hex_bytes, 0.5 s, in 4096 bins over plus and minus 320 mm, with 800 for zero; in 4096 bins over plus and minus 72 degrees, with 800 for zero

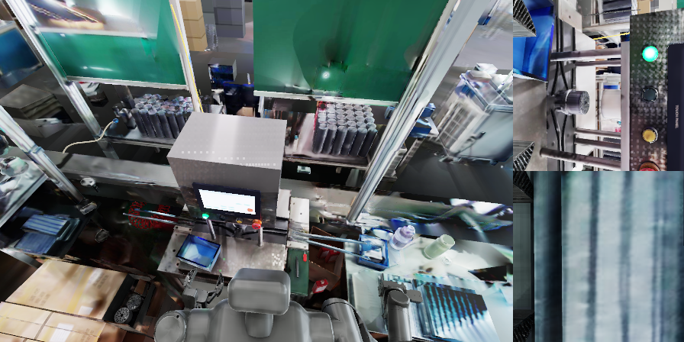R 638 1385 308, 17 98 -4, -19 -1 -98, 105. L -214 1082 377, 19 26 95, 98 0 -20, 105. Camera 1402, 0 75 66, 100 1 0

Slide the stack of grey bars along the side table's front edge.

8517E980F807808800000800800800800800800000
